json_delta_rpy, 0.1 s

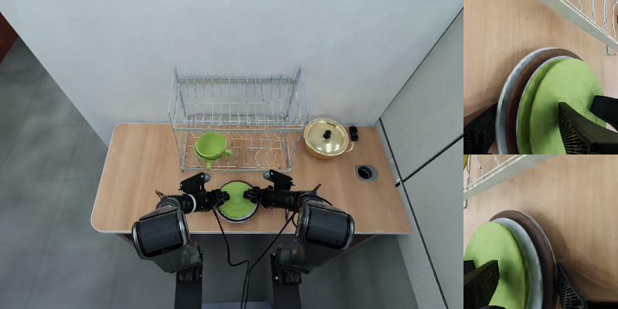R 221 -51 38, 36 61 -70, 2 -76 -65, 55. L 211 62 35, 39 -59 -70, 4 -75 66, 56. Camera -141 29 936, 51 -1 -86, 1 -100 1

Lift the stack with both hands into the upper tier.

{"right": {"rotation": {"roll": -0.1, "pitch": 0.0, "yaw": 0.1}, "grip": 0.55}, "left": {"grip": 0.55}}
